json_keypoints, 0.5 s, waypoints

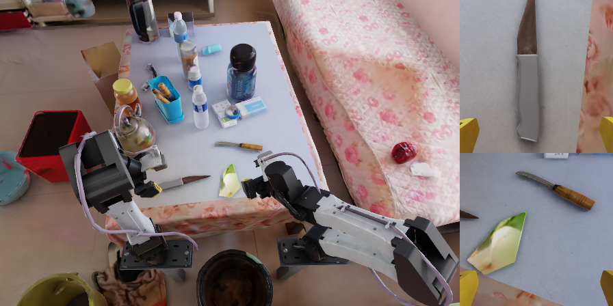R 223 -84 138, 70 32 -64, 41 -91 0, 93. L 243 264 91, 8 -54 -84, -96 -27 8, 89. Camera -166 39 907, 53 -3 -85, -2 -100 2
{"right": {"points": [139.1, -122.2, 215.0, 199.6, -32.3, 138.5, 246.5, -135.3, 138.2]}, "left": {"points": [233.1, 328.8, 191.7, 190.4, 249.2, 95.8, 294.9, 278.5, 86.7]}}

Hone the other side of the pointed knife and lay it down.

{"right": {"points": [138.9, -122.3, 214.9, 199.4, -32.0, 138.5, 246.5, -135.7, 138.1]}, "left": {"points": [240.6, 349.0, 247.9, 200.0, 274.0, 146.1, 310.1, 303.5, 144.3]}}
